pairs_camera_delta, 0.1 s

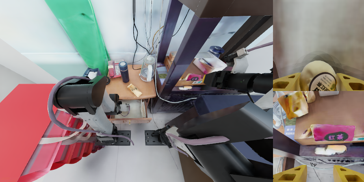R 334 -56 355, -15 -24 96, 98 5 17, 28. L -150 141 676, 1 14 99, 3 99 -14, 34. Camera 914, -1 -52 -85

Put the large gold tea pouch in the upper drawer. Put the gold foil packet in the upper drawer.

R: position x=+13 y=-42 z=+0 rotation rx=+4.4 ry=-0.9 rz=-17.2 grip=+1 | L: position x=+0 y=-2 z=+5 rotation rx=+0.0 ry=-0.5 rz=+0.2 grip=-3
